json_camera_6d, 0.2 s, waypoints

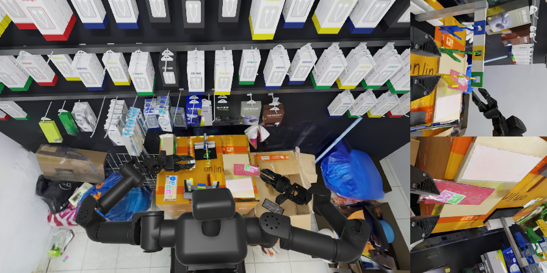R 335 211 1267, -67 -37 64, 1 -87 -49, 32. L -71 141 1209, 95 -3 32, 19 86 -47, 30. Camera 1275, 0 -48 -88
{"right": {"position": [0.335, 0.211, 1.267], "rotation": [-0.744, 0.320, -0.587, 0.012, -0.872, -0.490], "gripper": 0.032}, "left": {"position": [-0.071, 0.141, 1.209], "rotation": [0.261, -0.505, -0.823, 0.186, 0.862, -0.471], "gripper": 0.030}}

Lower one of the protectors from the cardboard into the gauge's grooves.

{"right": {"position": [0.352, 0.222, 1.271], "rotation": [-0.689, 0.441, -0.575, -0.004, -0.795, -0.606], "gripper": 0.032}, "left": {"position": [-0.071, 0.141, 1.209], "rotation": [0.261, -0.505, -0.822, 0.186, 0.862, -0.471], "gripper": 0.031}}
